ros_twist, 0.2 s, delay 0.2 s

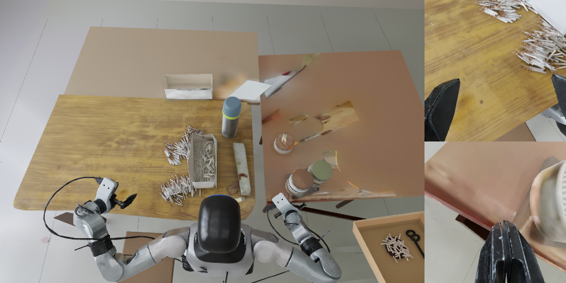R 193 -275 12, 69 -2 -73, 49 -73 48, 0. L 162 347 173, 68 -42 -60, -48 -87 6, 82. Camera -107 21 1093, 46 2 -89, 5 -100 0

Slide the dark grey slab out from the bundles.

right_twist: {linear: {x: -0.033, y: -0.058, z: -0.007}, angular: {x: -0.14, y: 0.02, z: 0.36}}
right_gripper: {position: 0.000}
left_twist: {linear: {x: 0.000, y: 0.000, z: 0.000}, angular: {x: 0.00, y: 0.00, z: 0.00}}
left_gripper: {position: 0.082}
